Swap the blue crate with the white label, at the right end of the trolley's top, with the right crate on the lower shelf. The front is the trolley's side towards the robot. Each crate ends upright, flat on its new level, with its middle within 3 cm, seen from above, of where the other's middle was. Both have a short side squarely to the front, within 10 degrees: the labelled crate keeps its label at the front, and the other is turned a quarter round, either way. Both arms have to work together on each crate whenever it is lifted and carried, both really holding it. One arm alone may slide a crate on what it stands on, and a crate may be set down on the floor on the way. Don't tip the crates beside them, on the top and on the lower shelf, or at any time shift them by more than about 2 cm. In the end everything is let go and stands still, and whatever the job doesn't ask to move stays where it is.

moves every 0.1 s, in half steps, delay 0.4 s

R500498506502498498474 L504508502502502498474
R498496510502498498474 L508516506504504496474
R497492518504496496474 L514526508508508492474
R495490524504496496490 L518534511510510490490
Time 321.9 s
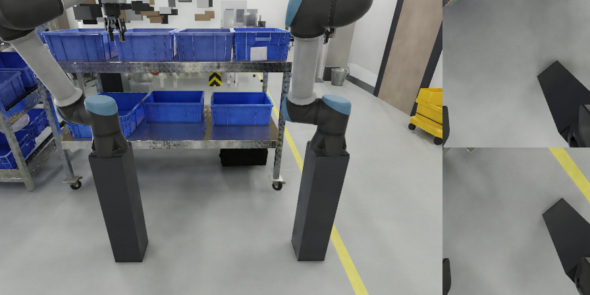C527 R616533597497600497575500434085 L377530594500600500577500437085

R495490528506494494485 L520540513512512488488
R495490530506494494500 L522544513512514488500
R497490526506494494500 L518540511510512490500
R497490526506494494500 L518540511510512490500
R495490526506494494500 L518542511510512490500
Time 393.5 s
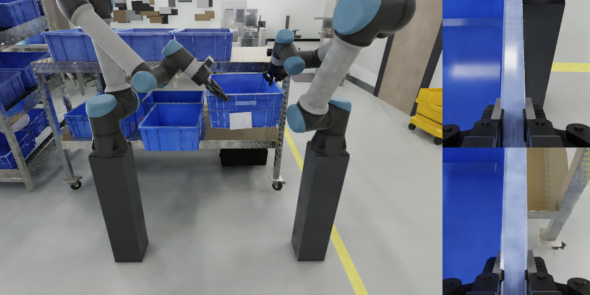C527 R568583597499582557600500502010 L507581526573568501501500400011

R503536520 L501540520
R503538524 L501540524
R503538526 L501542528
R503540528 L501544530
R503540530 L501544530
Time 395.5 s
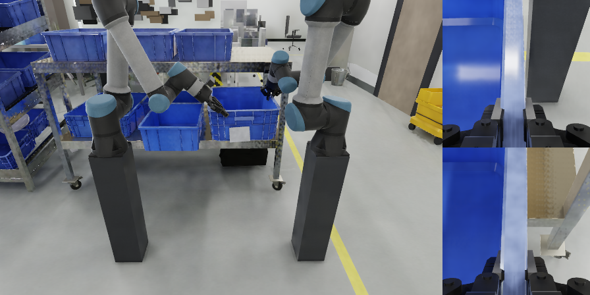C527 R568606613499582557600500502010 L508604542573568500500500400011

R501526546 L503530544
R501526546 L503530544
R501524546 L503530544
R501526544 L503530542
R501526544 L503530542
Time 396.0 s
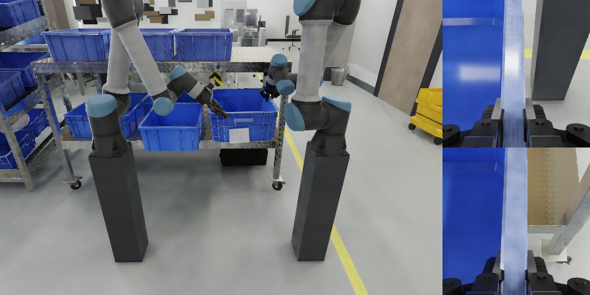C527 R568610619499582557600500502010 L507608548573568501501500400011

R499526544 L503530542
R499526546 L503530542
R499526546 L503530544
R501526546 L503530544
R501526546 L503530544
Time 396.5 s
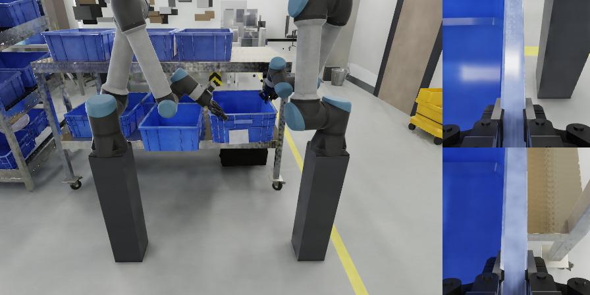C527 R568614625499582557600500502010 L507612554573568501501500400011

R501526544 L503530542
R501528544 L503530542
R501528544 L503532542
R501528544 L503532542
R501528544 L503532542
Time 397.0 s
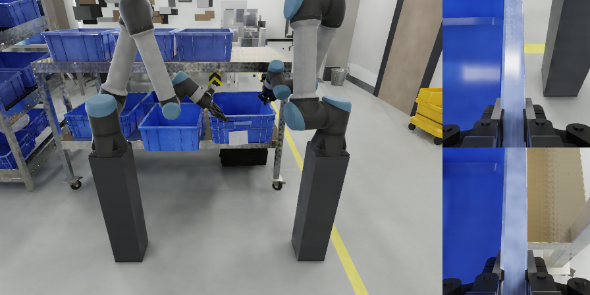C527 R568618631499582557600500502010 L507616560573568501501500400011

R501528544 L503532542
R501528544 L503532542
R501528544 L503532542
R501528544 L503532542
R501528544 L503532542
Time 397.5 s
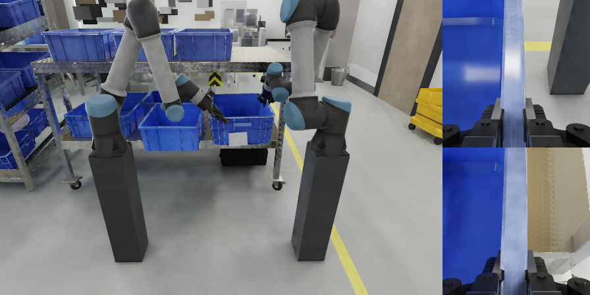C527 R568623637499582557600500502010 L508621566573568501501500400011

R501528544 L503532542
R501528544 L503532542
R501530544 L503532542
R501530544 L503532542
R501530544 L503532542
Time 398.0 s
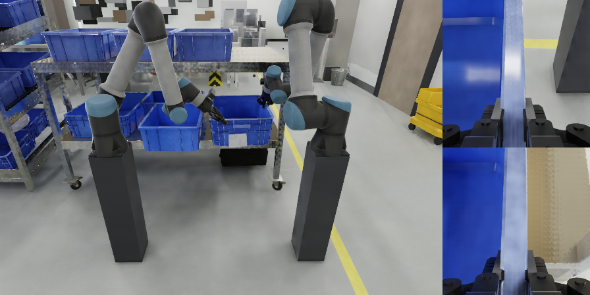C527 R568628643499582557600500502010 L508625572573568501501500400011

R501530542 L503532542
R501528542 L503532542
R501528542 L503532542
R501528544 L503532542
R499528544 L503532542
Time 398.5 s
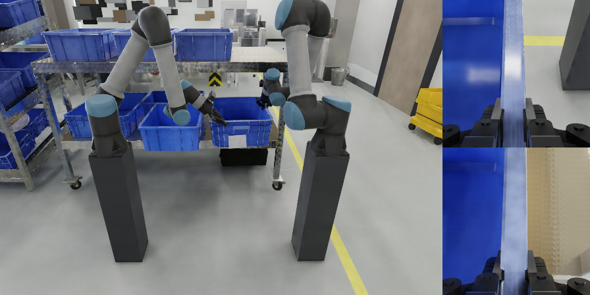C527 R568633649499582557600500502010 L508630578573568501501500400011

R499528544 L503532542
R499528544 L503532542
R501528544 L503532542
R501528544 L503532544
R501528544 L503532542
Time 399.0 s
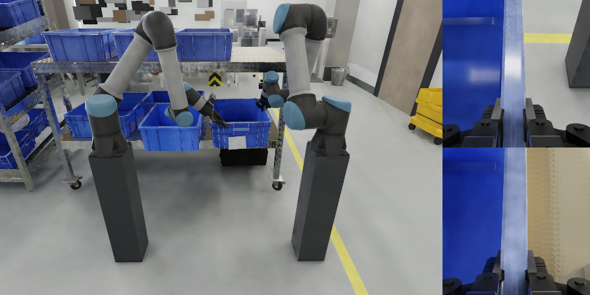C527 R568637655499582557600499502010 L508635584573568501501500400011

R501528544 L503532544
R501528544 L503530544
R501528544 L503530544
R501528544 L503530544
R501528544 L503530544
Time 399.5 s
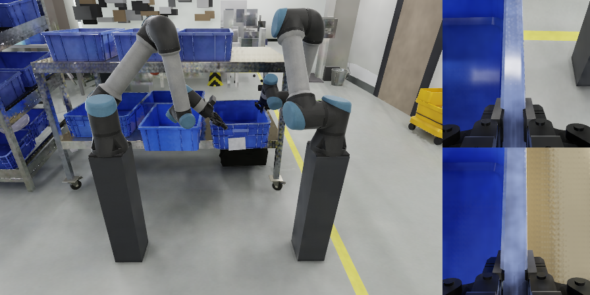C527 R568641660499582557600499502010 L508639589573568501501500400011

R501528544 L503530544
R501528544 L503530544
R499526544 L501528544
R499520534 L501522534
R499518534 L501520534
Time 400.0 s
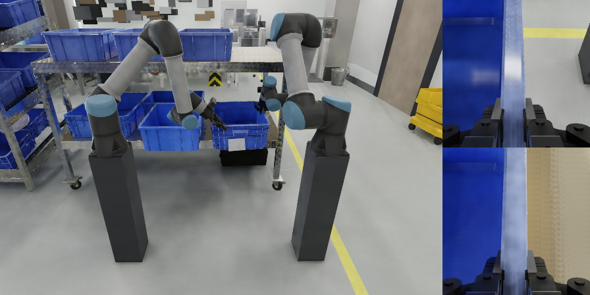C527 R568645667499582557600500502010 L508643595573568501501500400011

R501518532 L501520532
R501518532 L503520532
R501518530 L503518530
R501516528 L503518528
R499514526 L501516526
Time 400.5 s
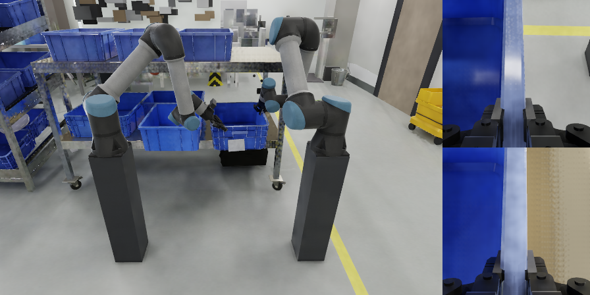C527 R568649673499582558600500502010 L508647601573568501501500400011

R499514524 L501514524
R499512522 L501514522
R499512520 L501512522
R501510520 L501512520
R501510518 L501510518
